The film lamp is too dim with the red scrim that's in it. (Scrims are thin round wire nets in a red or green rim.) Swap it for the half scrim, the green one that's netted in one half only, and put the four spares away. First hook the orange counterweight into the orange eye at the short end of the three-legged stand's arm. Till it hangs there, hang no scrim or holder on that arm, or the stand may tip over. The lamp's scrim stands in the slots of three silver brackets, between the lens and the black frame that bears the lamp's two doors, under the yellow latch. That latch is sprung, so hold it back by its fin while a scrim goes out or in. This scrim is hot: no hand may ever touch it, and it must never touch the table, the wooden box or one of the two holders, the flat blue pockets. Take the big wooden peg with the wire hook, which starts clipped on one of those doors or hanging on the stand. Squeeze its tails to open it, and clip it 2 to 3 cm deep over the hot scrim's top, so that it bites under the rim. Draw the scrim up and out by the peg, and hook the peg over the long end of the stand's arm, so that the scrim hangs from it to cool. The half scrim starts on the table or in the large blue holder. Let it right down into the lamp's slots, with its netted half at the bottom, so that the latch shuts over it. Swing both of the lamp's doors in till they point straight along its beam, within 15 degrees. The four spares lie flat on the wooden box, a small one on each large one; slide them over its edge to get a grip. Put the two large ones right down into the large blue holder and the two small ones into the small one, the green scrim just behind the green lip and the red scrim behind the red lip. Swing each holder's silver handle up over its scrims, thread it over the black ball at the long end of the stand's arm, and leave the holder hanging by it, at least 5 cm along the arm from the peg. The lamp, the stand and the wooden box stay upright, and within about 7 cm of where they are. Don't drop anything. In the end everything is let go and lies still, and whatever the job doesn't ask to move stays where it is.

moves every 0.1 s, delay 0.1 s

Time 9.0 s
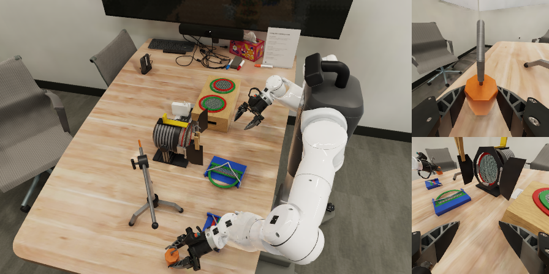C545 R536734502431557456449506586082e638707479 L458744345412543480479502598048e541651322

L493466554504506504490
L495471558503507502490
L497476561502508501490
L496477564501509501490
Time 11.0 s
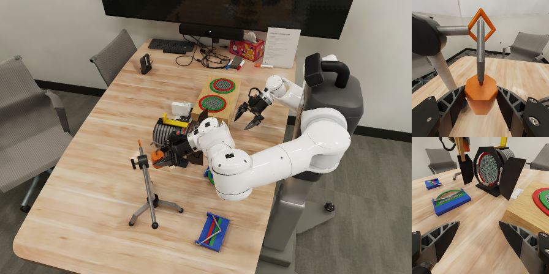C545 R536734502431557456449506586082e638707479 L441706424410544491490501600048e509645360

L496492502
L496493502
L497494502
L498495502
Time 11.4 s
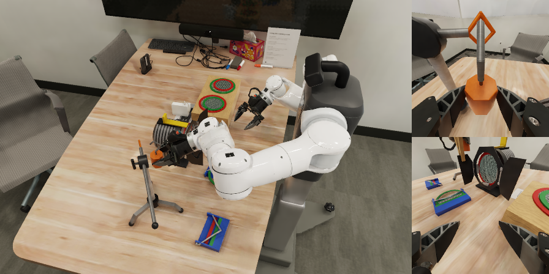C545 R536734502431557456449506586082e638707479 L440705425410543491490501600048e509645361

L499497501
hold
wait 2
L492500498
L483499496
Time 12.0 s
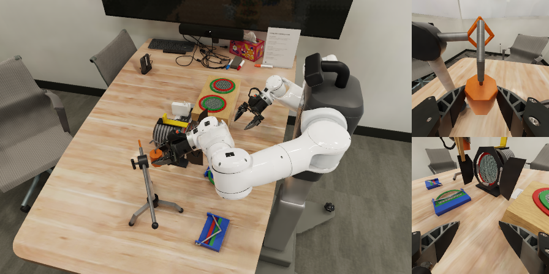C545 R536734502431557456449506586082e638707479 L440704425410542491490501600048e509644361

L480501493
L480503493
L485508495
L489511497e498498507
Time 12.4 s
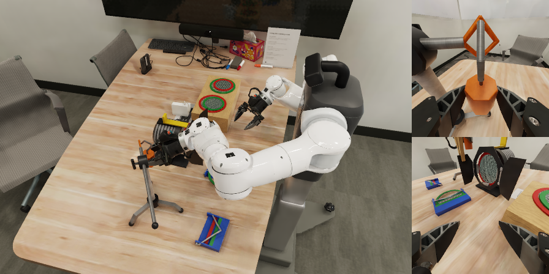C545 R536734502431557456449506586082e638707479 L432704424409541492491500600048e509645361

L493512499e497498508
L493510497
L496511497
L500513498
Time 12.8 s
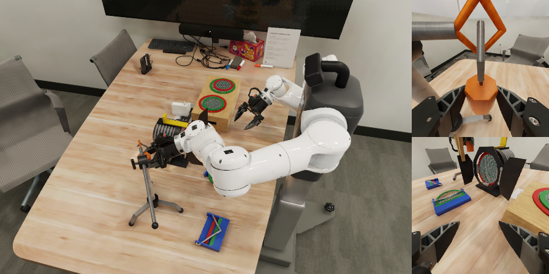C545 R536734502431557456449506586082e638707479 L428707423409542492491500600048e508645363

L501509499
L500504499
L500502498
L501503499
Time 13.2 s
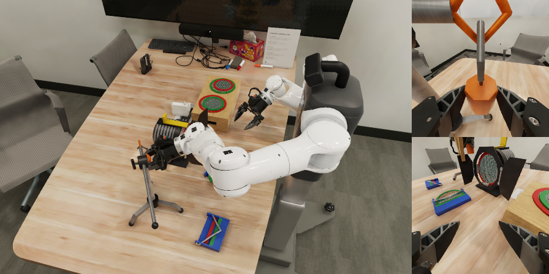C545 R536734502431557456449506586082e638707479 L428710423410542491491500600048e508646363

L501503499
L501503499
L500502499
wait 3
L501500500500499499519
L501500500500499499519
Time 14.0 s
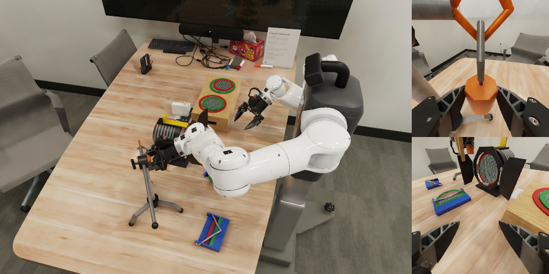C545 R536734502431557456449506586082e638707479 L428710423410542491490500600050e508646364

L501501500500500499514
L502506498
L502505498
L501503498
